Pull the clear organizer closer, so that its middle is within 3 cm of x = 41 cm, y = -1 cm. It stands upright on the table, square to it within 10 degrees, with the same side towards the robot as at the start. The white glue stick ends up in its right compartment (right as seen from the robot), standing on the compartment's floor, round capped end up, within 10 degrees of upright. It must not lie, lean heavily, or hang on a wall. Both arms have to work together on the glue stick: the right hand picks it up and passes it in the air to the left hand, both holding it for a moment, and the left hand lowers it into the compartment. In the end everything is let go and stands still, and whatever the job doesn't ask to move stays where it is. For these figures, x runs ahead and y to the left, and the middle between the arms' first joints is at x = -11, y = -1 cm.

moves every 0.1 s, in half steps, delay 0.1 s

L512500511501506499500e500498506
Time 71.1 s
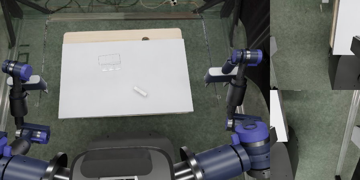C570 R606801365502600497600498504090e615784309 L366801355500600499600500507090e363785299

R504500501 L547506537501524496500e509492519
R506500500 L590506573505546494500e515482540
L632506598509566490500e520472558
L664506608511578488500e523462570
L689508607511584488500e528450582
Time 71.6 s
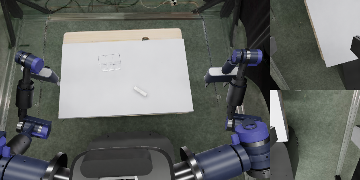C570 R606801365502600497600498504090e615784309 L390801376507600505592495461090e366778310

L700510595511586488500e531440585
L696512578508584488500e534432585
L683516566507578490500e534426582
L659518557508566491500e533426573
L627516550510554492500e530428562
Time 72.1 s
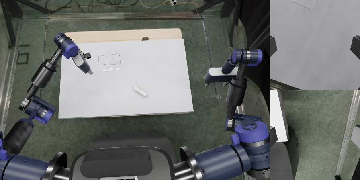C570 R606801365502600497600498504090e615784309 L438805398520598504541495409090e373762330

L597516548508544494500e528434552
L572514543507532495500e525442541
L548508533506520497500e518456530
L526506519504512498500e511474515
L513506504e506492505
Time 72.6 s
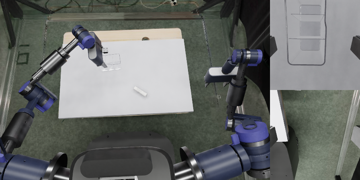C570 R606801365502600497600498504090e615784309 L455806409526597505514501401090e378749340

L507506495
L505506491
L504506493
L503504494
L503502497
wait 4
R479510508499496501500e485502502
R422538527497482506500e448508507
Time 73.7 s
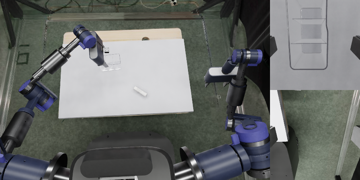C570 R605801365502600497600498505090e610784309 L455807409526597505514501401090e379748341

R346568542493462510500e400510509
R276586545492446512500e359506513
R223584535496436510500e335494510
R198570515502428507500e326482502
R199552492507426504500e333470494
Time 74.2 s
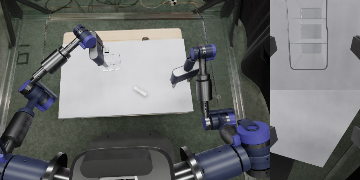C570 R546822375497600492585507552090e582784311 L455807409526597505514501401090e379748341

R231530475511432499500e355462487
R290514469513446498500e389464486
R374504478510466498500e434476489
R450500490504486498500e474490496
R490500499
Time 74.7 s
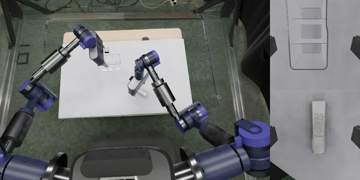C570 R501826369499600500557501582090e556777308 L455807409526597505514501401090e379748341

hold
hold
hold
R499506507499500501460 L497508506
R498514514499500501460 L496518510
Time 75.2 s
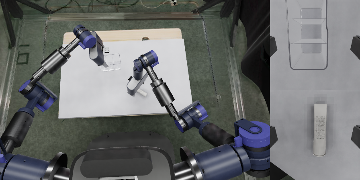C570 R501826369499600500557501582073e555777309 L455807409525597504514501401090e379748341

R498518514500498500472 L496522510
R498520511500498500490e516500515 L496524507
R499522507501500501495e519504515 L497526503
R502522504 L499524501
R501524501 L500526500
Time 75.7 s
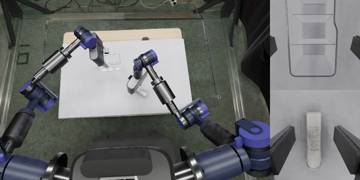C570 R500831373498600500557501582045e558777311 L454813411526597504514501401090e380749340

R500524500 L500526500
R500520500 L500522500499500501487
R500516500e512502511 L500516500500500500487
R500508500500500500469e512500511 L501508499500500500473
R503504500499500499469 L500504500500500500477
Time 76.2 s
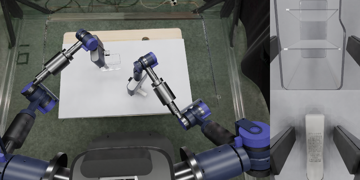C570 R500836372498600500557501582029e559778311 L455819410526597504514500401065e381750339

R501500501500500500486 L501500501500500500491
R500500500500500500493 L500500500500500500493
R500500500500500500493 L500500500500500500493
R500500500500500500493 L500500500500500500493
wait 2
R500490500499498499490 L503500497
R500478500499496499490 L505500494
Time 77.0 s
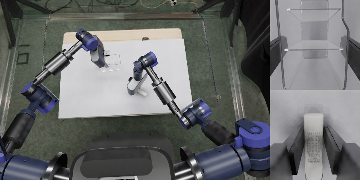C570 R501836372499600499557501582022e559777313 L455819411525597504514500401063e381751339

R500474500497488494490 L511500488
R500474500495480490490 L516500485500502500490
R501476499495474487490 L518500484
R503480494492468485490e492472539 L518500484500502500504
R508490488494466483490e495476533 L518500484
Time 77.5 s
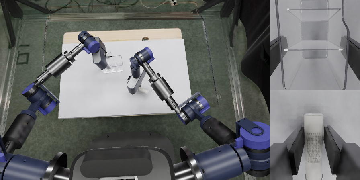C570 R501830371509600495539501592022e557773318 L459818407526597504513500401063e381752338

R512496487495466482490 L518500484500502500490
R512498481495466482490 L516500482
R513498482496468483490 L516500482500502500504
R510498482498466482490 L518502484
R510500482499466480490 L518502484500502500490
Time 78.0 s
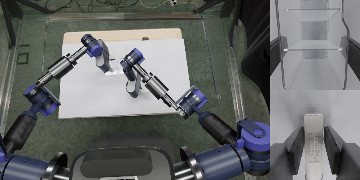C570 R505830367526596497508501600022e555770321 L463819403526597503512500401063e383753337

R510498482501466482490 L519500482
R512498481502466483490 L518500484500502500504
R512498481503466481490 L518500484
R512500481503466481490e503504500 L516500482500502500490
R510500480505466483490e507506501 L516500482
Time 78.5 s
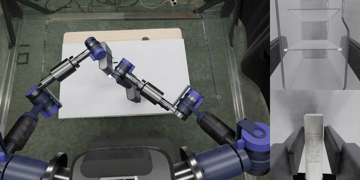C570 R508829362541591510476500597022e554770320 L467819399526597503510501400063e385754336

R510500482506466481490 L518500484500502500504
R510500482508466483490 L518500484500504500500
R512500481508466483490 L518500484499504499490
R512500481509466484490 L518500484
R510500482511466485490 L518500484500502500504
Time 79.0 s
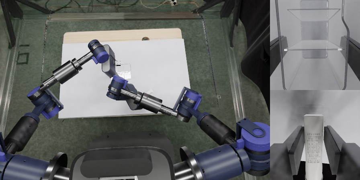C570 R510829357548582530447500585022e556773319 L472819394526596502508500400063e386755335

R507500490512466484490 L518500484
R504500498512466484490 L519500482500502500490
R500498503512466487490 L519500482
R500498503514466488490e524526476 L516500482500502500504
R500500503515466489490e530532467 L512500487
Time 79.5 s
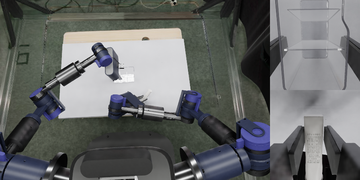C570 R511828357545571554423500564022e562777317 L476819390526596502506500400063e388756335

R500502497515466489490 L508500491500500500490
R500500500517466491490 L504500496500500500520
R500500503517466491490e544526478 L501502499500500500521
R500500503517466491490e552532469 L501494499500500500510
R501502499517468494490 L501488499
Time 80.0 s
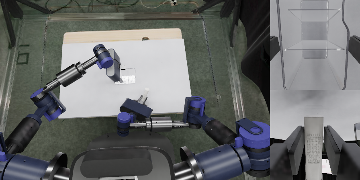C570 R511828357530558576407500537022e573784311 L477818389526597502506500400083e389757334

R500500500518466495490 L500482500
R501500501518466495490e578538441 L500476500
R504502498518466498490e586536435 L501474501
R503502497518466498490 L503474500
R501502499518466498490 L506474497
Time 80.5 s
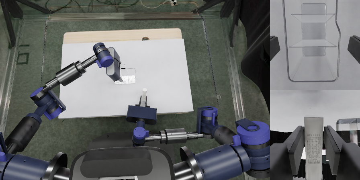C570 R510827358505542591400499505022e592791300 L478813388526597502505500400083e389755335

R500502500518466501490e590514452 L510476492
R503502500517466502490e592508452 L511476491
R506502500517468502490 L511476491
R491486513519468503490 L519470485499500507466
R476472527519466503490e563486505 L527464476499500513466
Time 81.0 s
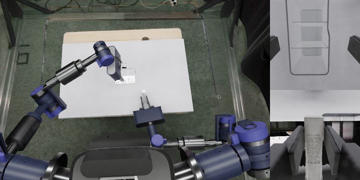C570 R508827359475526593403499474022e613792294 L480806386524597501506500400067e394751337

R465460539517466505490e555484514 L541452467499502518482
R460454544517466508490 L546448461500502521495
R458452546517466508490 L549442461500502521500
R460450547517466508490e537478531 L548444462500500521500
R469460537513474506490e524490503 L538456470501500517500
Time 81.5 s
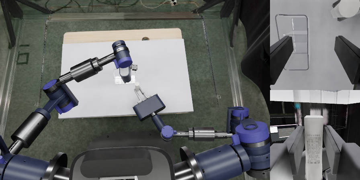C570 R496813370444508583417498444022e624787301 L491793376505600500506500400050e410741339

R480474528507484504490 L530466476501502511500e543448506
R489486515503494503490 L516482488e517464508
R497496506e500504492 L503494500
Re499504489
hold
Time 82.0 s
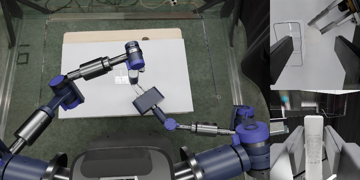C570 R495811374440505580420499440022e627786302 L496789373500600500505500400050e418733340

hold
hold
L503510500
L504520501
Re500512462 L503524500
Re497516449 L501522501e496494504
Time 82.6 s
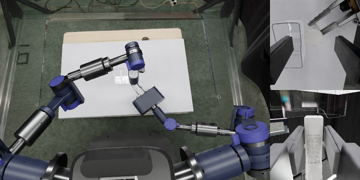C570 R495810374439504579420499439022e627787300 L496792373500600500505500400050e418734340

L500524500499498501491e495490506
L499522501500498503491
Re495514449 L500520500
Re493518437 L500518500
R501502499 L500510500500500500477
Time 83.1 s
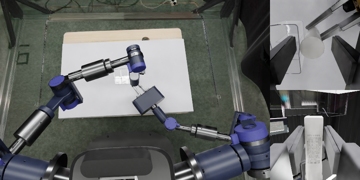C570 R495811373439505579420499439022e626789293 L496798373499600500506500400042e417733340

R501500501 L500502500500500500478e492494506
L500500500499500499492e493492507
L499500501500500500494
L500500500500500500494
L500500500500500500494
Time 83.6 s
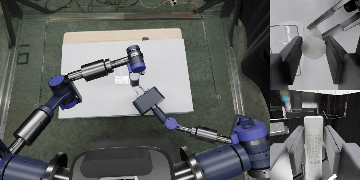C570 R495811374440505580420499440022e626790290 L496798373500600500506500400026e417733340

L500500500500500500504
hold
hold
hold
R501500499500500500540
R501500499500500500540
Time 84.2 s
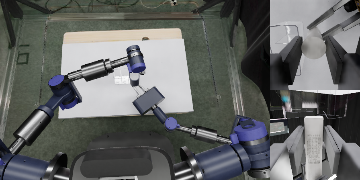C570 R495811374440505580420499440036e626790288 L496798373500600500506500400026e417733341

R507500493500500500530
R509500487500500500507e507504463
R519488474e517502451 L494486519e494474513
R532478464 L491474537e494460519
R536464451 L483458560
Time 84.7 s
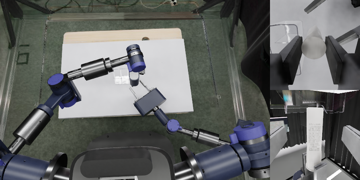C570 R497807368439504579421499439066e629790282 L495796377499600500506500400026e417729342

R544458445 L482452567
R539464451 L484458556
R531474463e534488463 L489468542
R516486482e517494472 L495484523
R505498494 L499494507e496488504
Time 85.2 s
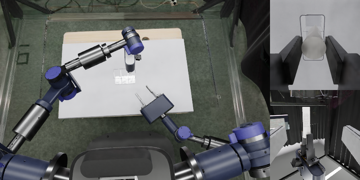C570 R506799358439505579420499439066e638787275 L491787390499600500506500400026e418721344

Le493494505
hold
hold
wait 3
L501522501500498500500e499512499
L501560501e500530492
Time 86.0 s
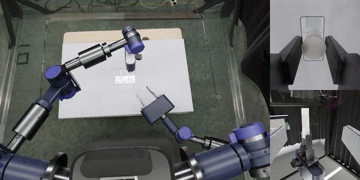C570 R506799358440504580420499440066e638787274 L492788389500600500506500400026e418720344

L500568500e498534490
L500536500e497520494
L500508500
hold
hold
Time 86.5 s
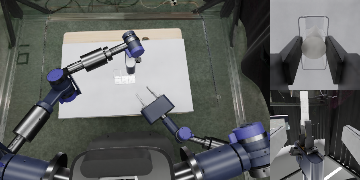C570 R506799358440504580420499440066e638787274 L491797390499600500507500400026e418724343

hold
L500512500501502499500
L500524500
L500528500
L500528500
L500528500
L500526500e496502502
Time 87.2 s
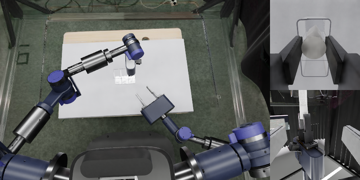C570 R506799358440504580420499440066e638787274 L491803390500600500506500400026e418727342

L500526500e494500503
L499526501
L500526500
L499528499
L500528500
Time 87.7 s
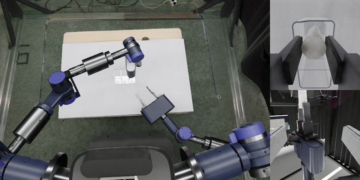C570 R506799358440504580420499440066e638787274 L491810390500600500506500400026e419728342

L500528500
L501526499e499504499
L501526499e497502500
L500522500
L500518500
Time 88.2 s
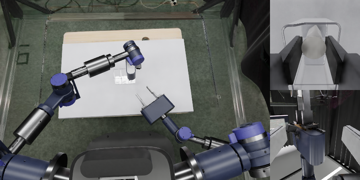C570 R506799358440504580420499440066e638787274 L491817390500600501506501400026e420730340

L499512499
L499508499
L500504500501500499514
L500500500501500499508
hold
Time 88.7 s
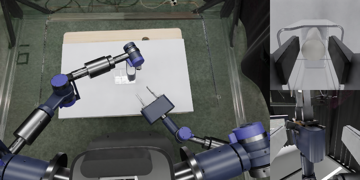C570 R506799358440504580420499440066e638787274 L492819389501600501506501400036e420731340

hold
hold
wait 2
L500486500
L500474500
L500446500
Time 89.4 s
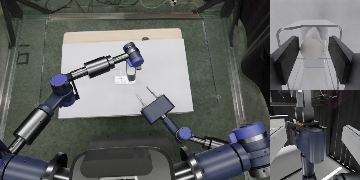C570 R506799358440504580420499440066e638787274 L492817389501600501506501400035e419729341

L501422501e487452523
L500420503e488448522
L499428504
L499460501
L499488501
